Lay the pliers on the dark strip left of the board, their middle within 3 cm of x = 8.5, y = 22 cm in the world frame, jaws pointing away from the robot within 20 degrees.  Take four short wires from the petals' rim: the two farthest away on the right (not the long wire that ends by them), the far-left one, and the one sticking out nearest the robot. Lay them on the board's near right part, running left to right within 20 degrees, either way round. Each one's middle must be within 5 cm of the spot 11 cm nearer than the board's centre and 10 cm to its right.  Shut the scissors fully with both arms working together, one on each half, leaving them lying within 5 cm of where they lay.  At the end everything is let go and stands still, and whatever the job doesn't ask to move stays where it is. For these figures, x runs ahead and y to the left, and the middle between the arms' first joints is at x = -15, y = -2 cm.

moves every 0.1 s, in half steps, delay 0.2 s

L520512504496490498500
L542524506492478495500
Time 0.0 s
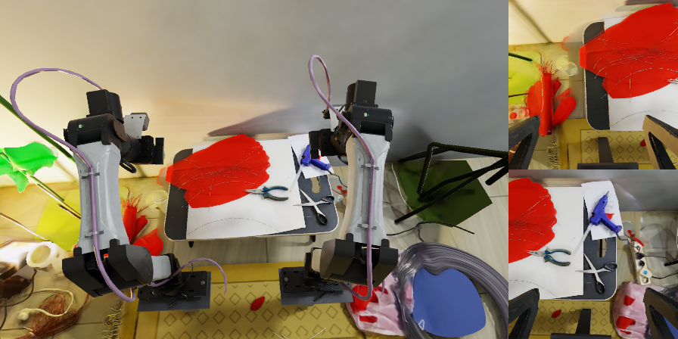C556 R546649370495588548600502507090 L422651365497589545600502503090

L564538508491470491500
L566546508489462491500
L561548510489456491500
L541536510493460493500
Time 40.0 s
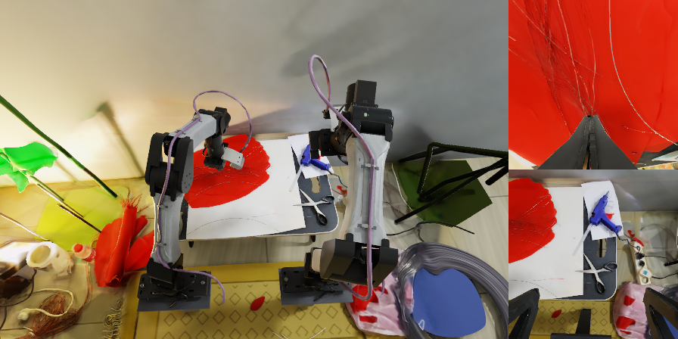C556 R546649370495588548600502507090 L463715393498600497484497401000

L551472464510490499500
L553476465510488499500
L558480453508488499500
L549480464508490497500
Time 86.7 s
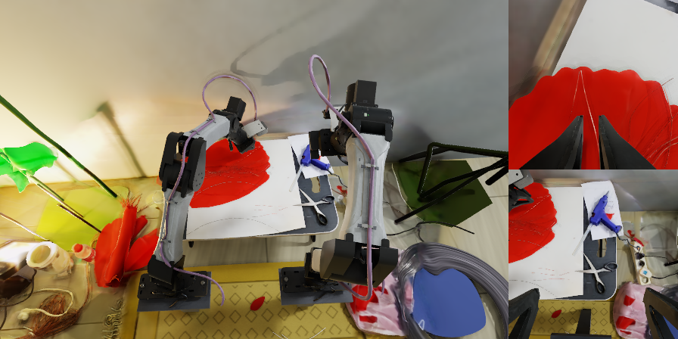C556 R546649370495588548600502507090 L491713422539588528550505414013

L501536530503490486500
L498544524501490486500
L496548522501488488500
L494548520501490490500
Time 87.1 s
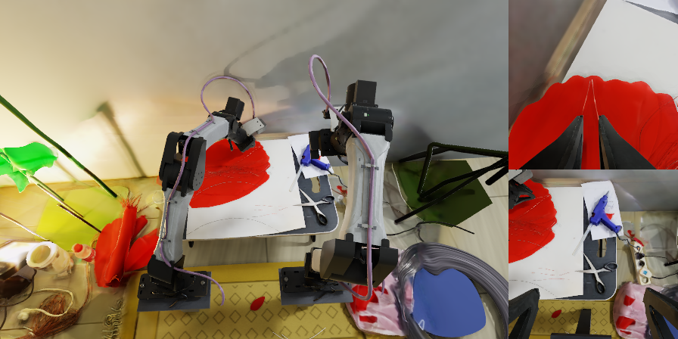C556 R546649370495588548600502507090 L492713426542585533555505416013

L496540518501494492500
L498532518501496494500
L497532514
L495534510
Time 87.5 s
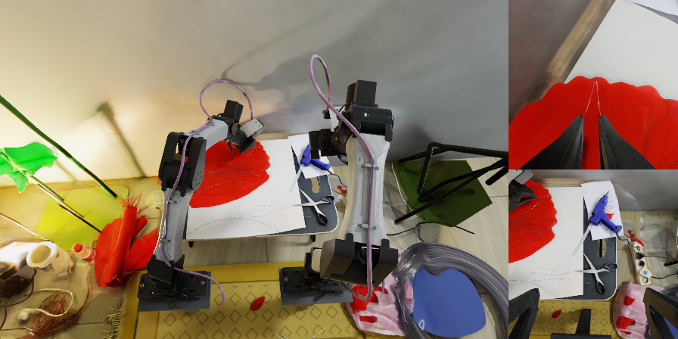C556 R546649370495588548600502507090 L492715427543583535558505418013

L495536510
L495532506
L498520504
L502502504
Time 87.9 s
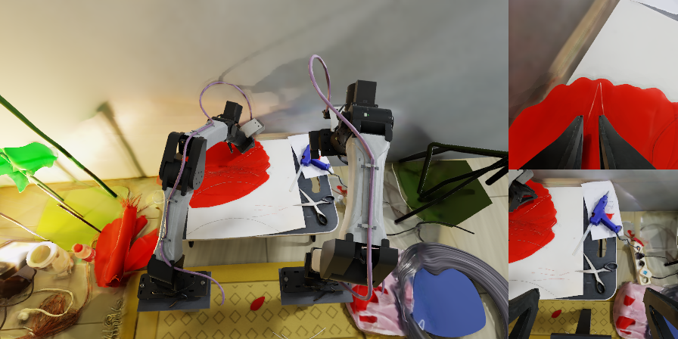C556 R546649370495588548600502507090 L491719427544583535559503419013

L504492504
L502494502
L502494502
L502494502
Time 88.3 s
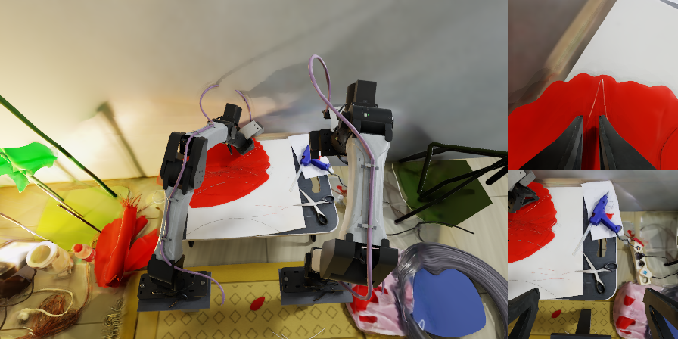C556 R546649370495588548600502507090 L491720428544583535559503419013

L500496500
L502496500
L500496500
L500496500
L500496500
L500496500
L500496500
L500496500
L500496500
hold
L500496500
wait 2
L500500502
L500504502
L500508502
L500512502
L500516502
L500518502
L498522500
L498526498
L498530496
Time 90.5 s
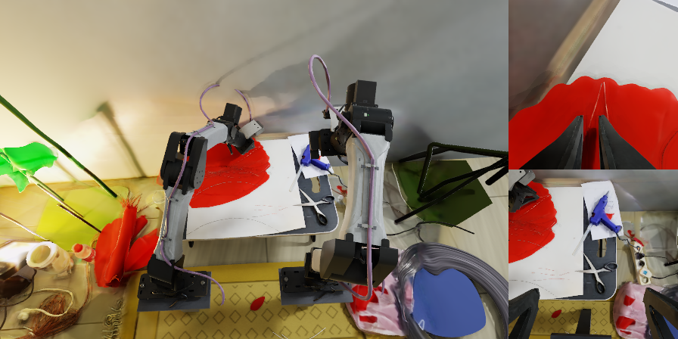C556 R546649370495588548600502507090 L491720428544582536559504419013

L496534496
L497538494
L497540492
L497542492
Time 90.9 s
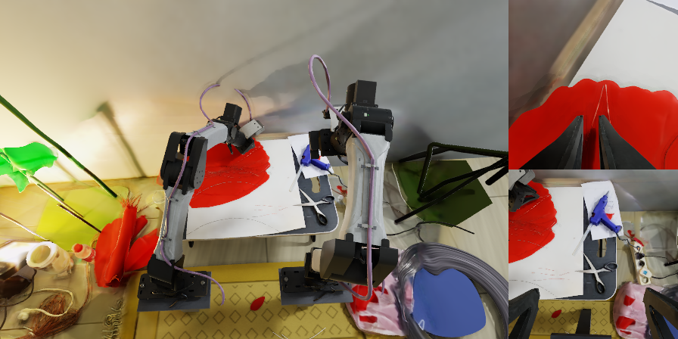C556 R546649370495588548600502507090 L491719429545581537559505419013

L495544489494500501500
L497544492494500501500
L495546489494500501500
L497544492494500501500
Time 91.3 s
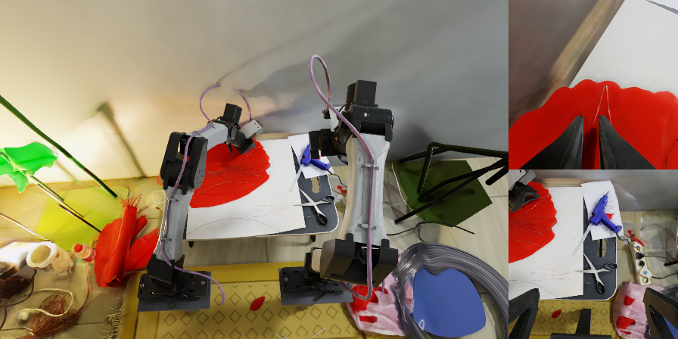C556 R546649370495588548600502507090 L491720429545581537559505419013

L495546489494500501500
L497544492494500501500
L497544492494500501500
L497544492494500501500
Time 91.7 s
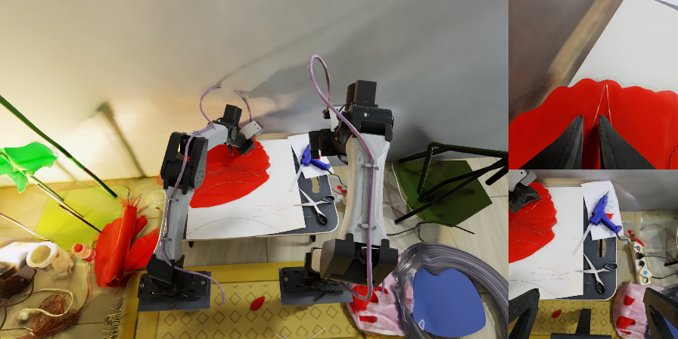C556 R546649370495588548600502507090 L491721429545581537559505419013

L495544491494500501500
L495544489492500501500
L495544489492500501500
L495544489492500501500
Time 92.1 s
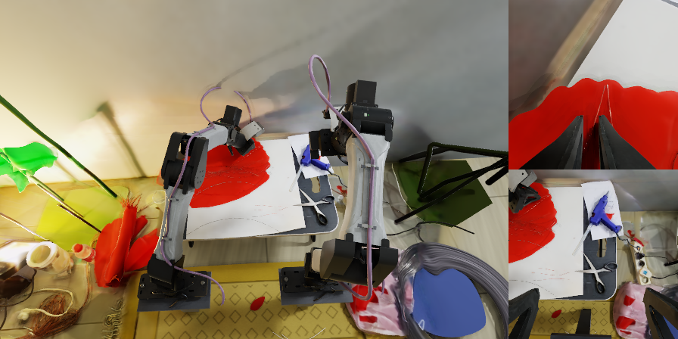C556 R546649370495588548600502507090 L491722429545581538559505419013

L495540489494500501500
L495538491494500501500
L495538489494500501500
L495538489494500501487
